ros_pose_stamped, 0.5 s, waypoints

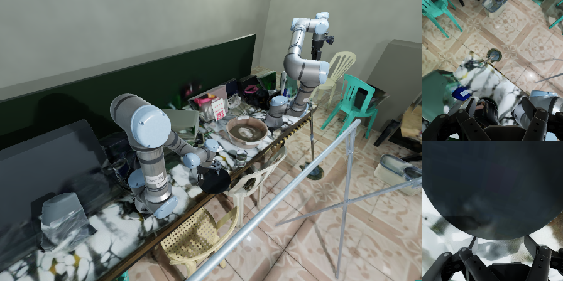R 47 -274 762, -17 -20 -96, 77 -63 0, 87. L 39 886 1210, 15 13 -98, 66 -75 0, 87. Camera 629 -682 1720, -56 49 -67, 66 75 1
right_pose: {position: {x: 0.0467, y: -0.2743, z: 0.7618}, orientation: {x: 0.895, y: 0.425, z: -0.120, w: 0.055}}
right_gripper: {position: 0.0870}
left_pose: {position: {x: 0.0391, y: 0.8861, z: 1.2096}, orientation: {x: -0.931, y: -0.352, z: -0.093, w: 0.035}}
left_gripper: {position: 0.0875}

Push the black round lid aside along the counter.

right_pose: {position: {x: 0.0418, y: -0.2789, z: 0.7828}, orientation: {x: 0.900, y: 0.416, z: -0.119, w: 0.054}}
left_pose: {position: {x: 0.0110, y: 0.8837, z: 1.2098}, orientation: {x: -0.926, y: -0.366, z: -0.084, w: 0.032}}
